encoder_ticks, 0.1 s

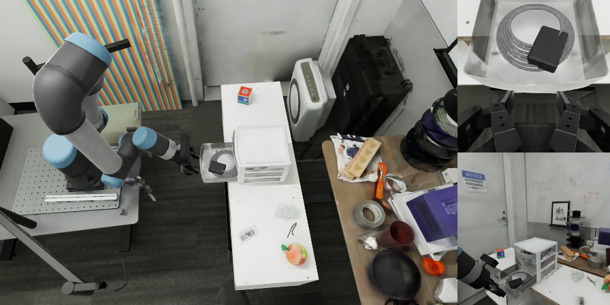R joints -204 -65 150 -208 -77 -19, 464 1 26, 57 -1 -82, -2 -100 0, 56. Camera 573 -531 1134, 2 46 -89, 100 -7 -1
-270,1303,3760,-317,1167,1833,56

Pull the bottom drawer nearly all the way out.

-283,1235,3784,-271,1174,1822,64
